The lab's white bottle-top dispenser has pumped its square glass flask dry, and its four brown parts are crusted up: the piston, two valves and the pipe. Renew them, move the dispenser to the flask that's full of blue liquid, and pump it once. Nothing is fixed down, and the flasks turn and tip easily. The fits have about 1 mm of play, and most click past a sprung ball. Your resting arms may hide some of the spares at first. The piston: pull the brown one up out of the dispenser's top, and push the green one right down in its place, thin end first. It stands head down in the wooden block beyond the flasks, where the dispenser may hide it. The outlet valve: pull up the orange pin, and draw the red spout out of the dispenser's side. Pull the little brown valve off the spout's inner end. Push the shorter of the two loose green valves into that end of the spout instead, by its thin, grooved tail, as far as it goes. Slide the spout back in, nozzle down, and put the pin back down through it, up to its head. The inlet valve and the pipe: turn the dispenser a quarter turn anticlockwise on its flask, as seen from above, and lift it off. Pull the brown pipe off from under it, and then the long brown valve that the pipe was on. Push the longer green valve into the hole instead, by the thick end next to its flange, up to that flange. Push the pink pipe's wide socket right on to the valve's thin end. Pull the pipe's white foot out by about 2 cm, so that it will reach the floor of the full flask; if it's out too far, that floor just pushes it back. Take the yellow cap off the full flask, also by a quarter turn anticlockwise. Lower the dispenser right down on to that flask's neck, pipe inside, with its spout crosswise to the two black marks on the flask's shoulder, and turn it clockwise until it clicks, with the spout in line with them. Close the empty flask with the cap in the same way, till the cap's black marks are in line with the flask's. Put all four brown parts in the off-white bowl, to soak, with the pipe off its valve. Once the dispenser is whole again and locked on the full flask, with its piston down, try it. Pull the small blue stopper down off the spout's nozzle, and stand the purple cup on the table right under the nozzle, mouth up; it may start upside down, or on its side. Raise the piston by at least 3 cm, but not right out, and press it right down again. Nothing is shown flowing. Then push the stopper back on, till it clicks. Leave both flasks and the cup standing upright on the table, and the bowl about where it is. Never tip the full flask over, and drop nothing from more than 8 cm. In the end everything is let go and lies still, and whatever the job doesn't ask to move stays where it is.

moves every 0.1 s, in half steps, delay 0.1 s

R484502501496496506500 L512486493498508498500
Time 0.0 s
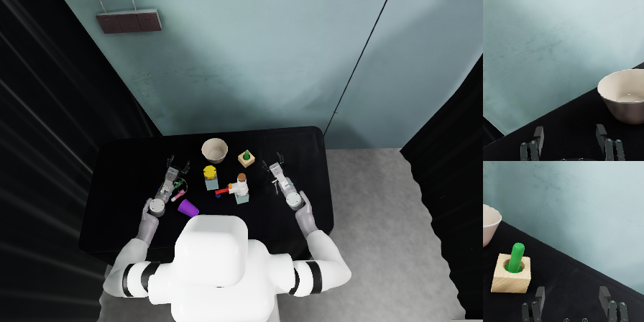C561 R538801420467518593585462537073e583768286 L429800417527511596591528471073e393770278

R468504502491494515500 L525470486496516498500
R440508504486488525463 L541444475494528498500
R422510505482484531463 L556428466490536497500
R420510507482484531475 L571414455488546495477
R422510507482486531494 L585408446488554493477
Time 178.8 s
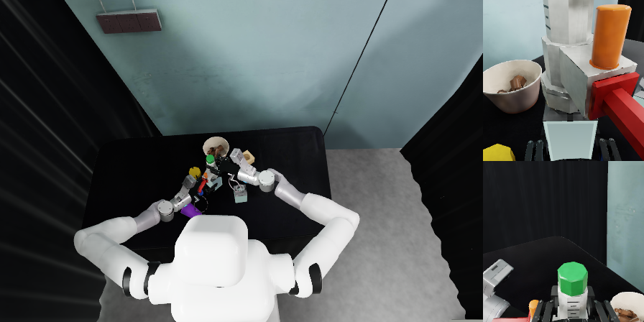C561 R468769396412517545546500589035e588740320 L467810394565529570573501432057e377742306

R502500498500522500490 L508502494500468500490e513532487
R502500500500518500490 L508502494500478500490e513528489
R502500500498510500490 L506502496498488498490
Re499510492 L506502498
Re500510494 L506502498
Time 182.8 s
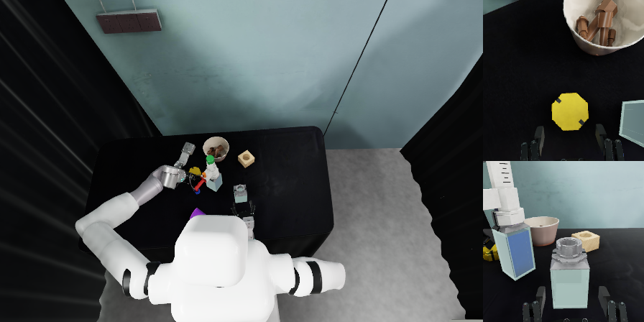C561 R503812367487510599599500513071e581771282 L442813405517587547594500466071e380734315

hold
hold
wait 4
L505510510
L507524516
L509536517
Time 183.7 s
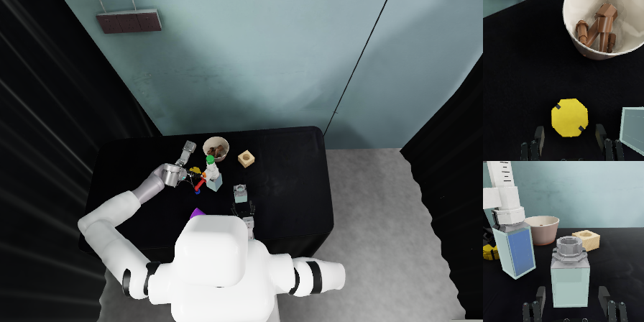C561 R503812366487511599599500513071e581771282 L443815407517586548594500466071e382735317

L509544517
L507538516
L505530510
L502516504500500502460
L502508498500500502460
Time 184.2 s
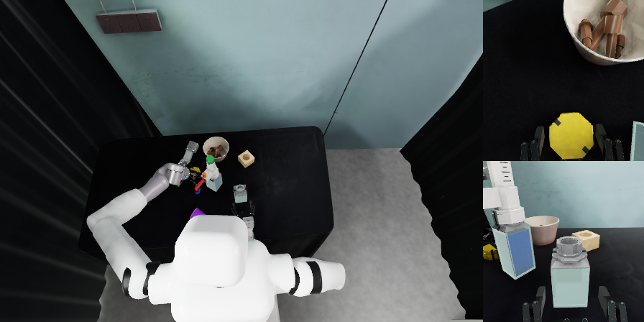C561 R503812366487511599599500513071e581771282 L444822411517586547594501466060e386738320

L502504498500500500460
L502504498500500500460
L502504498498500500460
L502504496498500500460
L502504496
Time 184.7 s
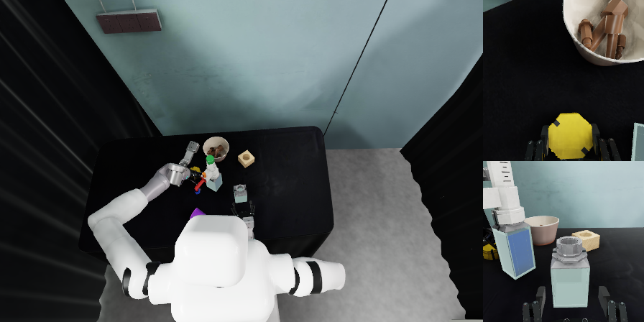C561 R503812366487511599599500513071e581771282 L444822411517586548594501466056e386738321

L500504496
L500504496
L500504496
L500502498
L500502498
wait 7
R500500502 L500484498
R498498502 L500466498
L511434511492504499490
Re496506476 L520410527484508499490
Re496506472 L545392541478512499490
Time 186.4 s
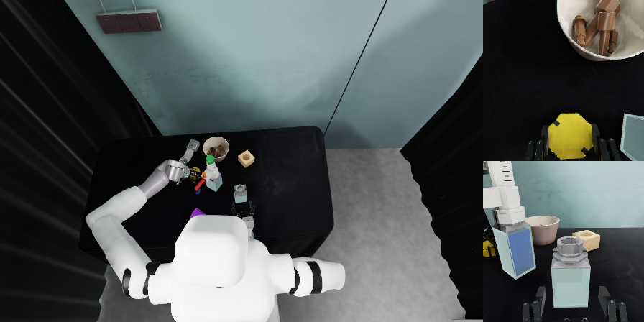C561 R502811367486510599599499514071e580771281 L446814409518591537593497463056e390733325

R504502500 L563390546472514498490
L591398544478514495490
L605410537486512497490
Re496504476 L619432516492512497490e591428550
Re494506472 L615442509500512500490
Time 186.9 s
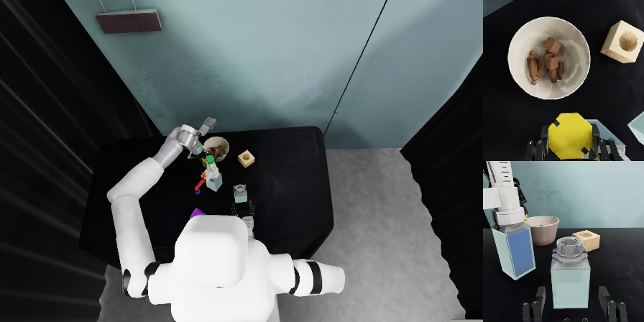C561 R503812367487510599599500513071e580771279 L466795414524596515588486454056e406722338

L614456489506512500490
L616464471510510497490
L599478450516510495490e502472502
L586488432520512497490e482474497
L548504411524510500490
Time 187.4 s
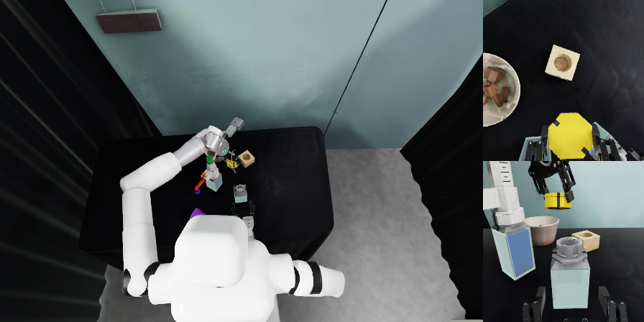C561 R503812367487511599599500513071e579772276 L495788405527594521583489445056e415715342

Re495504482 L541508393528510498490
Re495504482 L523514394524508498490
R502502498 L516514405522508499490e463536482
L508510435516504497490e475534486
L509504453510502495490
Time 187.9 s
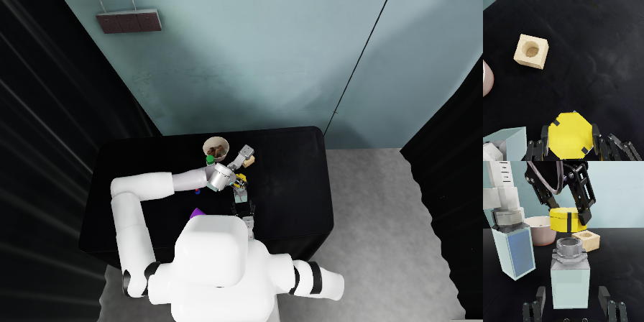C561 R503812367487511599599500513071e579773274 L501792383529588537579499439056e406718339

L503496486506500500490
L502496496
L502494506
L501492508
L500492506
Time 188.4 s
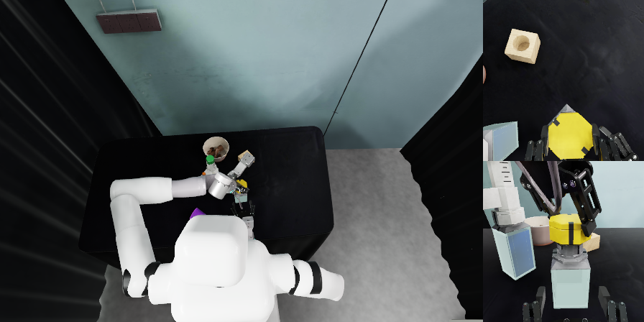C561 R503812367487511599599500513071e579773274 L502792378530587539579501439056e405721338

L500492506
L500494506
L500496504
L500496504
hold
hold
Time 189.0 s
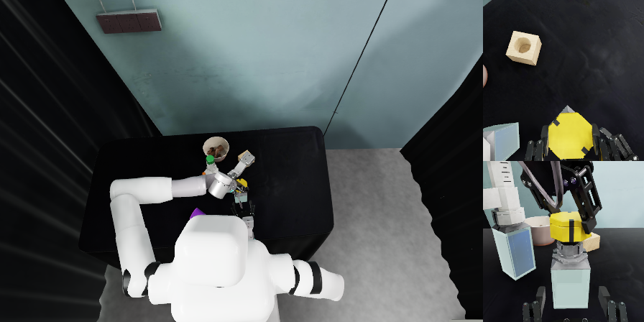C561 R503812367487511599599500513071e579773274 L502792379530587540579501439056e405721338

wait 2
R499502514 L500508500504502500490
R498502526 L498514500
R498502536 L497522492
R498504538 L500518494500500500490
R498504536 L500516496
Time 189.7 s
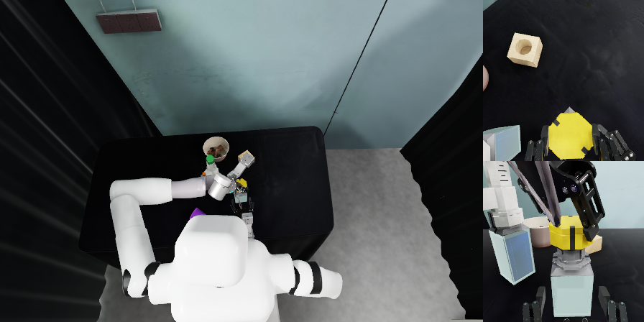C561 R502812371487511599599500513071e577773276 L502793380530586542579502438056e405721338

R498502532 L500516496
R499502520 L500516496
R503500508 L500516498
R502502502 L500520498
L500520498
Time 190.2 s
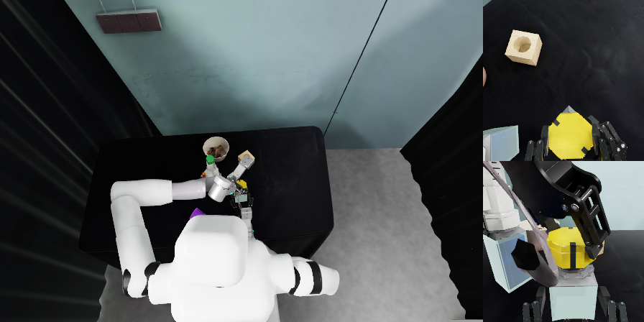C561 R501812376487510599599500513071e576774278 L501796380530586542579502438056e405723338

L502520496
L502518496
L502512496
L502506496
L500506496
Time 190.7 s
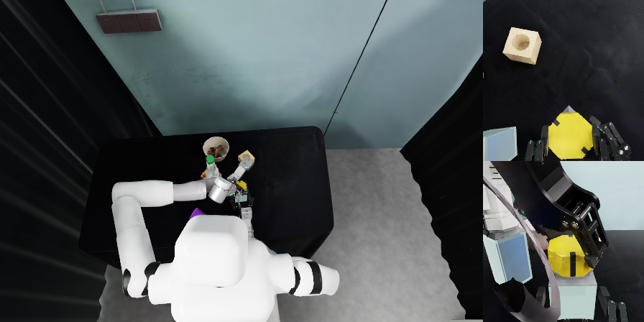C561 R502813377487511599599500513071e575774279 L502799380531585542579502439056e405724338

L500506496
L500506496
L500506496
L500506496
L500506496
L500506496
L500506496
L500506496
L500506496
L500506496
R501500508500500500493 L500506496
R499502518500502500493 L500506496
R499500514500502500460 L500506494
R498498506500500500460 L500506494
R500500500500500500460 L498506496
R500500500500500500460 L498506496
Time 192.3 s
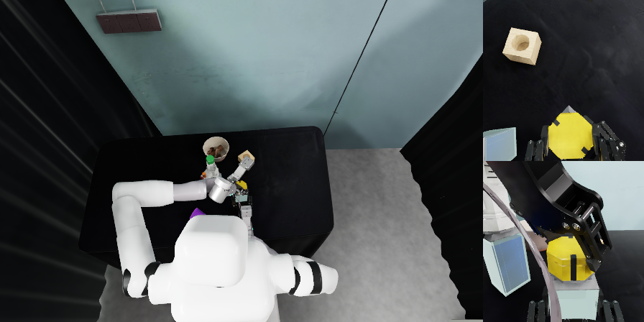C561 R502813379488511599599500512056e575774280 L502799380531585542579502439056e405724338

R500500500500500500460 L498506496
L498506496
L498506496
L498506496
L498506496
L498506494
L498506494
L498506496
L498506496
L498506494
L498506494
L498506496
L498506496
L498506494
R500500502500492500490 L498506494500510502490
R500500502500482500490 L500506494500522502490
R502500500500478500490 L498506494498534502490
R502500498500476498490 L496506494496540500490
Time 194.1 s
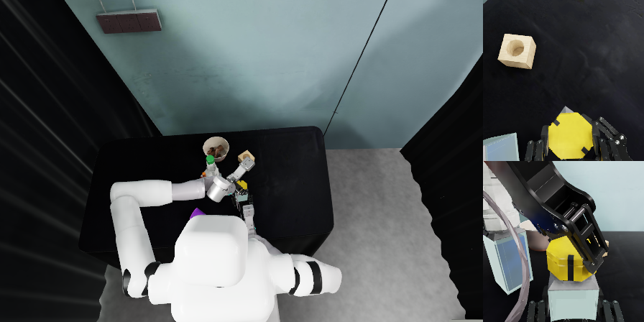C561 R502813379478510597598501522056e579772280 L502799380536585538569503428056e403722337

R500500498500476498490 L494506492496540500490
R500500498500476498490 L494506494498540502490
R500500498500476500490 L494504494498542502490
R500500500500476500490 L494504494498540502490
R500500500500476498490 L494504496498540502490
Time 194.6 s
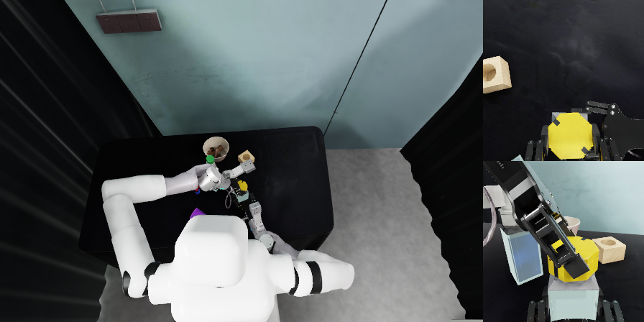C561 R502813379460511591592501540056e587766283 L502799379548585523540502408056e401716337

R502500500502476498490 L496506496500542502490
R502498502502478498490 L498504496500542502490e514482507
R502500502500478498490 L498504496500542504490e521486509
R504500502500480500490 L498504498498540502490
R504498502502482500490 L498504498500540502490
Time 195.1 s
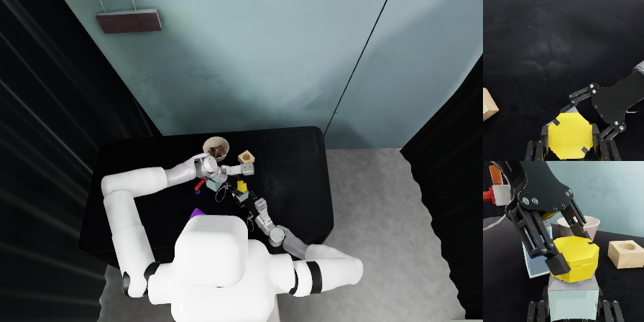C561 R501813379442511581581500558056e592761286 L502799379552585503503502400056e404710339

R504500502502490498490 L498504500500530502490
R502500502 L498504502500520502490
L498504500500510502490
L496504498
L496504498
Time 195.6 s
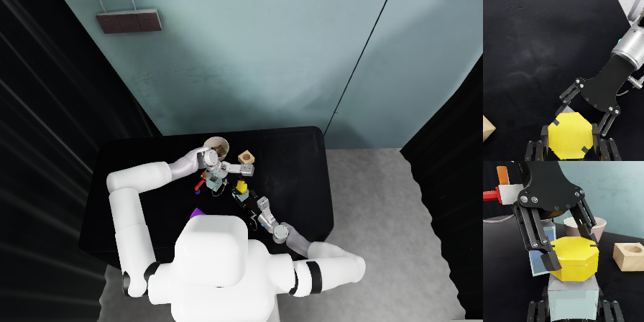C561 R502813379437511577578500563056e593759287 L502799379552585493483502401056e408708341

L498504498
L498504498
L498504498
L496504496
L496504496
L496504498
L498504498
L498504498
L498504498
L498504498
R500500500498500500516 L498504498500502502516
R500500500498500500516 L498504498500502500516
R500500500500500502514 L498502498500500500515
L502496502500500500505
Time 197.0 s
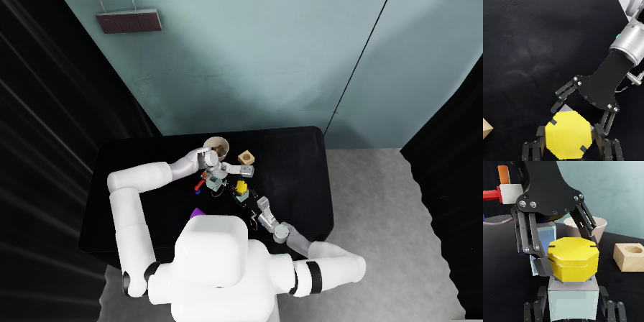C561 R502813379437511577577499563069e594759287 L501800378551586492482502402069e409708341

L502496500
L502496502
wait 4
R511498487 L490482501
R522496475 L480466501
R536494460 L468448506
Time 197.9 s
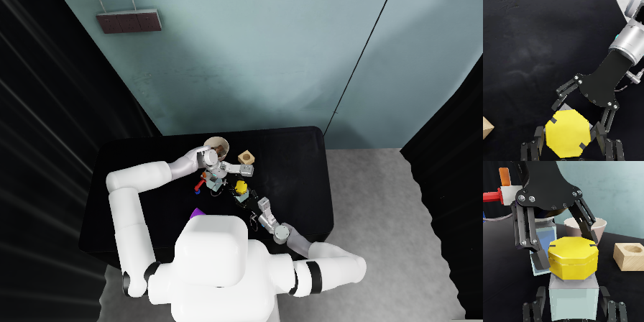C561 R503812377437510577577500563071e594758286 L500798378551586492482502402072e407707340

R543494449 L464440504
R535496456 L475448490498492496500
R524500468 L490462473494486494500
R511498483 L498470440485476491500
R506500494 L501470418481466487500
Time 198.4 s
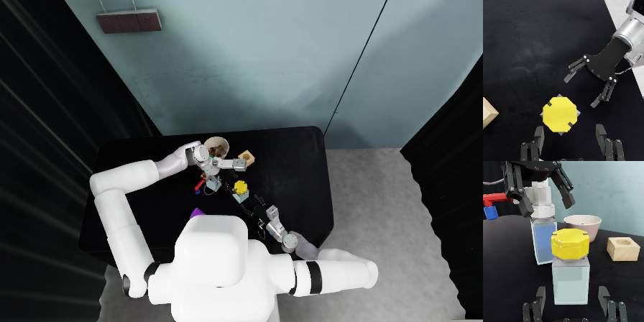C561 R510812368437510577577500563071e600753282 L495786375554584493490498401072e398702335

L486478407473456488500
L474484405467450488500e409554432
L459494418465444488500e411560418
L451502425465440488500
L440516440465438492500
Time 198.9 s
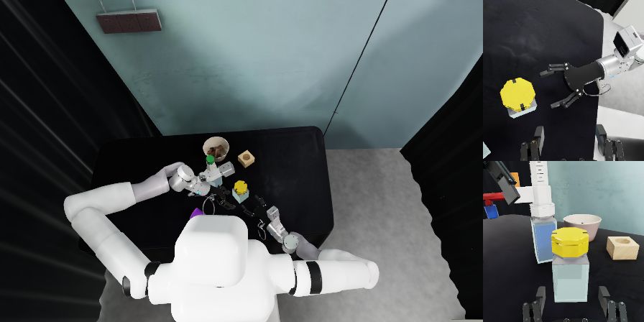C561 R511812368437511577577500563071e600752281 L490781355565576500533471410072e378710320

L439522450463438492500
L438526464464438494500
L434532470466438496500
L436538478468436496500
L439542482466436496500
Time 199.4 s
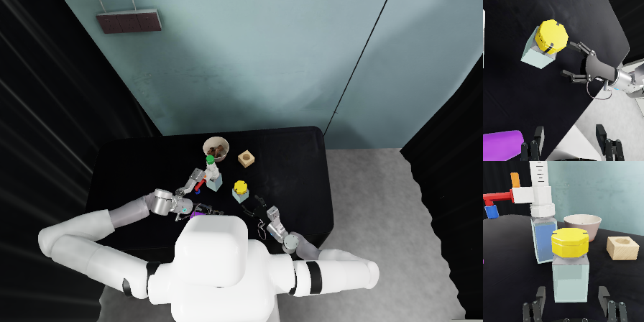C561 R511811368437511577577500563071e600752281 L474786346565574515571446455072e365715298

L443544486466436498500
L445546489466436498500
L449548491468436498500
L452550495468436500500
L458550495468436498500e500542470
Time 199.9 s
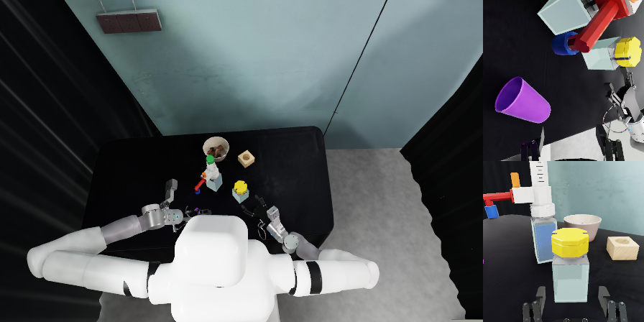C561 R511811368437511577577500563071e600752281 L460797346554579529577440520072e362717285

L462550498472436498500e508594441
L466552498470434498500e518616433
L462560496466428496500e526620434
L462556494470432496500e526604440
L463548492474442498500e525580448
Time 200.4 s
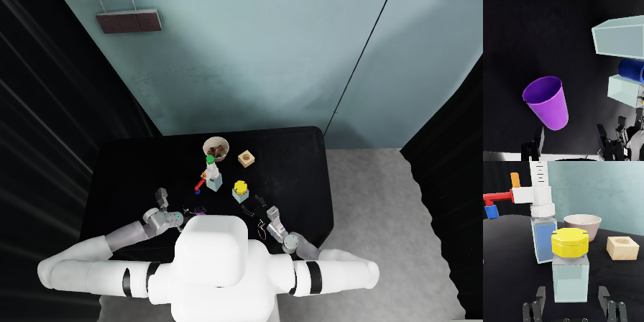C561 R511811368437510577577500563071e600752281 L454806348541584535559446561072e364730279

L479534487482468497500e516544467
L497512492494492498500
hold
hold
hold
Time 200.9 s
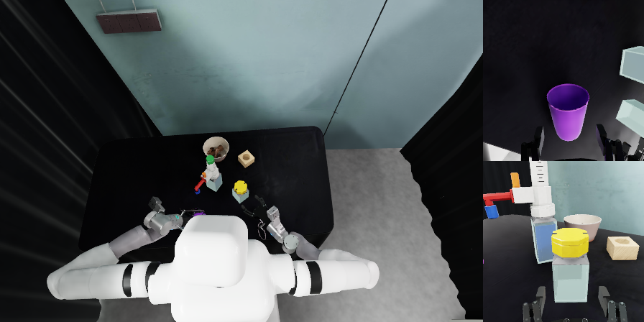C561 R511811368437510577577500563071e600752281 L451810347536587534548451572072e366739274

L504514504
L509528511
L513538513
L517540515e532556492
L515534513e531556486
L514530507
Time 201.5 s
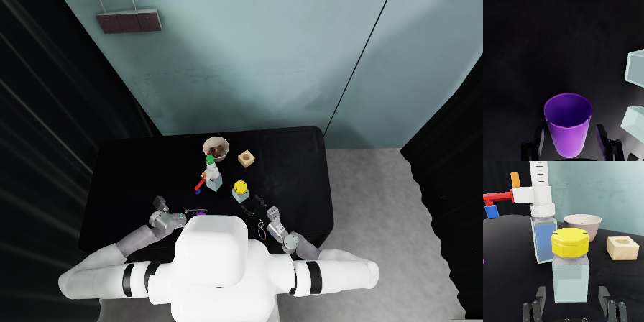C561 R511811368437510577577500563071e600752281 L453817350536587535549451572072e370747275

L506516504500500500460
L502506500500502500460
L502502498500502500460
L500502498500500500460
L500502498500500500460
